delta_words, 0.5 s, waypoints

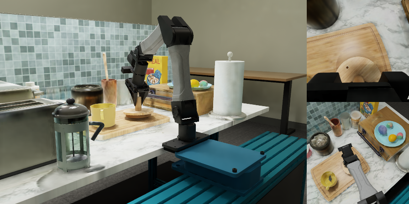R -72 259 1284, -22 90 38, 86 -1 51, 28. Camera 347, 0 19 98, 100 0 0

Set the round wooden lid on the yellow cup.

R left 14 up 106 away 6 tipaway 4 tipleft 3 close 11
